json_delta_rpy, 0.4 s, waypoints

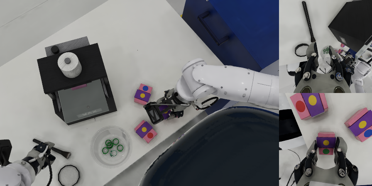R 352 -197 26, 9 34 -94, 97 -26 0, 55. L 482 185 118, 28 -49 -83, 35 -75 56, 32. Camera 207 51 1052, 24 -20 -95, -65 -76 0

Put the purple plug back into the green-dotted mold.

{"right": {"position": {"x": -0.1, "y": -1.6, "z": -2.0}, "rotation": {"roll": -0.4, "pitch": 0.2, "yaw": 0.1}, "grip": 0.35}, "left": {"position": {"x": -43.7, "y": -48.8, "z": 44.8}, "rotation": {"roll": -29.9, "pitch": -12.8, "yaw": 2.3}}}
